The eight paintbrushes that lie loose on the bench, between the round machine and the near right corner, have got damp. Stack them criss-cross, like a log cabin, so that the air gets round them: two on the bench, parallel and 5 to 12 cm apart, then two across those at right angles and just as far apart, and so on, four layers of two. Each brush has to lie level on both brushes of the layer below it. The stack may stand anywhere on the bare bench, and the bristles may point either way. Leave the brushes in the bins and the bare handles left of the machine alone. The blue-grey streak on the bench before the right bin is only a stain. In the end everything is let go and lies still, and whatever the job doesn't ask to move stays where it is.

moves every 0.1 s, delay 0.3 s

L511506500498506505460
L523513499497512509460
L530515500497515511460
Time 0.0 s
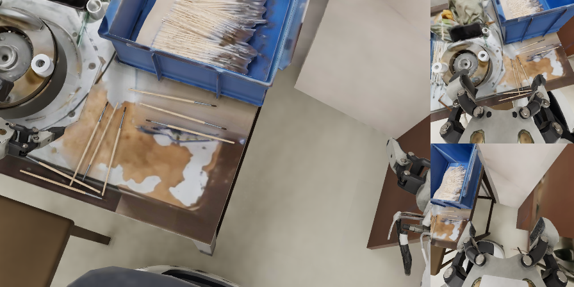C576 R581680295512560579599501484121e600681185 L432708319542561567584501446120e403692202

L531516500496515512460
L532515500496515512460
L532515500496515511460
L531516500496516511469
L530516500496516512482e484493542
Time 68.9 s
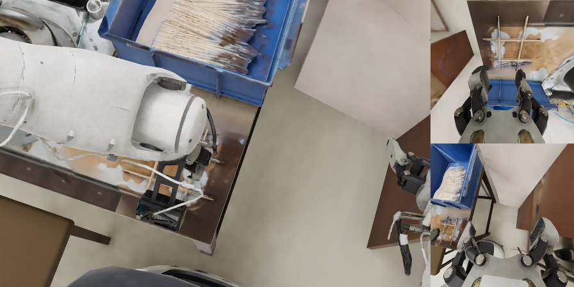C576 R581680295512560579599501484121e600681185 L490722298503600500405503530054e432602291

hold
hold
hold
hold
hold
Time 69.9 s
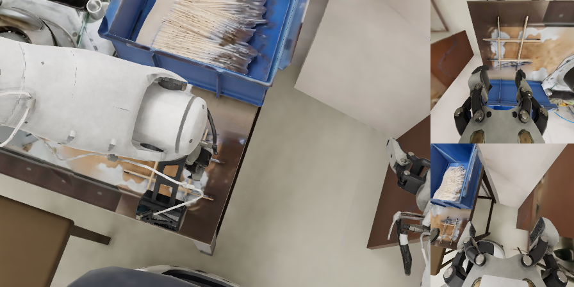C576 R581680295512560579599501484121e600681185 L490721298503600500405503530054e432602291

hold
hold
hold
hold
hold
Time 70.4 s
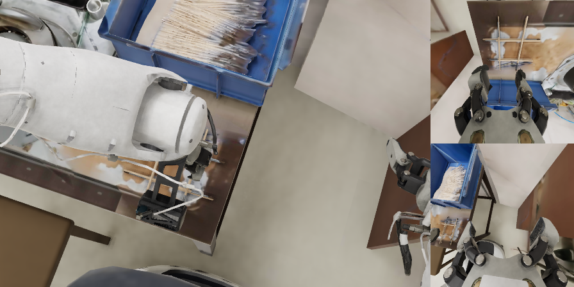C576 R581680295512560579599501484121e600681185 L490721298503600500405503530054e432602291

done
